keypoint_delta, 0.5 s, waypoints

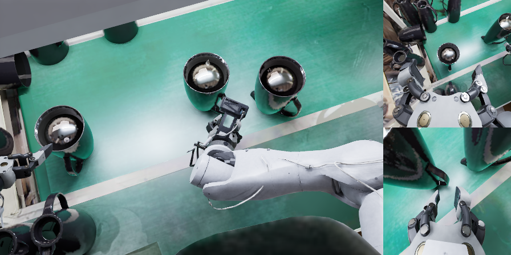R 102 924 358, 19 57 80, 92 18 -35, 36. L -354 672 211, 7 58 81, 100 0 -9, 121. Camera 1018, 0 94 34, 100 0 0

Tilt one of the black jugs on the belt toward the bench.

R505520520504501498496499501
